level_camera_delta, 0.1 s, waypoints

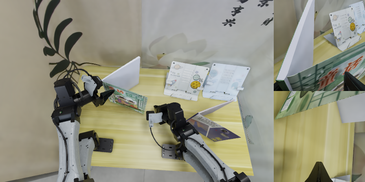R 117 796 242, -44 63 64, -6 -73 68, 0. L -122 622 284, 75 32 58, 64 -8 -77, 61. Camera 863, 2 92 39, 100 -2 0

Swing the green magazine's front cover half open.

R500499501500500500550 L485499489499499501501
